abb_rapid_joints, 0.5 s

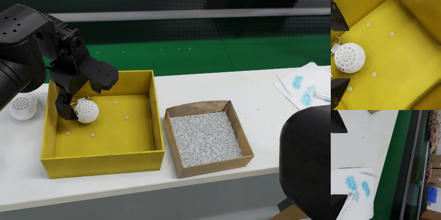R joints 27 -21 -49 -134 -10 51 61, 379 -437 132, 76 33 -57, 40 -92 0, 108. L joints -65 51 -67 -86 -18 -8 -82, 504 238 63, 10 -10 -99, -74 65 -15, 87. Camera 34 185 712, 54 -20 -82, -18 -98 12
T_ROB_R: MoveAbsJ [26.9,-20.6,-48.6,-134.4,-10.1,51.2,60.9], vmax, fine, tool0;
T_ROB_R: g_MoveTo 107.8;
T_ROB_L: MoveAbsJ [-64.8,50.7,-67.1,-86.0,-17.8,-8.3,-82.1], vmax, fine, tool0;
T_ROB_L: g_MoveTo 87.4;

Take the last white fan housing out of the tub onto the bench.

T_ROB_L: MoveAbsJ [-63.6,50.0,-67.9,-84.2,-18.9,-9.1,-79.9], vmax, fine, tool0;
T_ROB_L: g_MoveTo 88.1;
